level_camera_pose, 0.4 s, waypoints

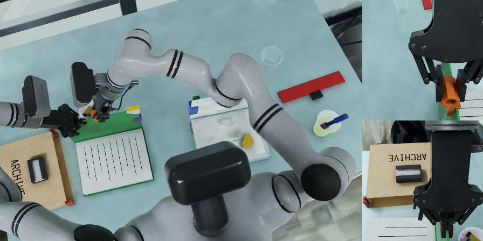R -227 964 396, -43 90 -4, -23 -7 97, 20. L -272 995 377, 62 76 20, 23 6 -97, 3. Camera 1194, 0 93 36, 100 0 0
R443741349457590496477493597020 L432749344562576520523506403003

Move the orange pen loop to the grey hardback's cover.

R444733349457590496477494597000 L432749345562576520523506403000
